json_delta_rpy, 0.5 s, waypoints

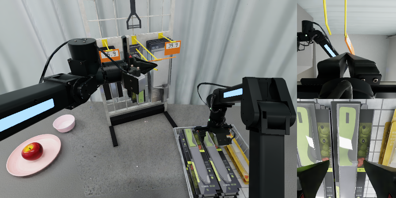R 398 -311 104, -6 0 -100, 1 -100 0, 67. L 358 -32 517, 31 -95 -2, 2 -1 100, 0. Camera -57 3 709, 80 -4 -60, -6 -100 -1

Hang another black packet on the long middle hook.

{"right": {"position": {"x": 2.7, "y": 0.8, "z": -16.8}, "rotation": {"roll": -0.1, "pitch": -0.3, "yaw": -0.1}}, "left": {"position": {"x": 0.2, "y": 0.0, "z": -0.1}}}
